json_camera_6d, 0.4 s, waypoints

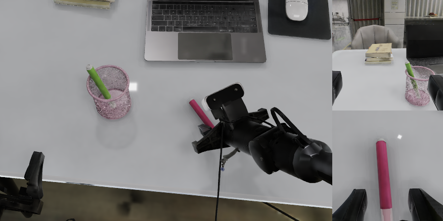R 106 28 764, -30 -14 94, 89 -40 22, 42. L -254 69 565, 16 -89 42, 99 17 -2, 89. Camera 733, 0 -45 -89
{"right": {"position": [0.106, 0.028, 0.764], "rotation": [-0.348, -0.906, -0.243, 0.889, -0.401, 0.222], "gripper": 0.042}, "left": {"position": [-0.254, 0.069, 0.565], "rotation": [0.053, -0.419, -0.906, 0.985, 0.170, -0.021], "gripper": 0.089}}

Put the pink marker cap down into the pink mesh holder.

{"right": {"position": [0.098, 0.008, 0.735], "rotation": [-0.480, -0.873, -0.089, 0.845, -0.487, 0.221], "gripper": 0.042}, "left": {"position": [-0.254, 0.069, 0.565], "rotation": [0.052, -0.419, -0.906, 0.985, 0.170, -0.022], "gripper": 0.089}}
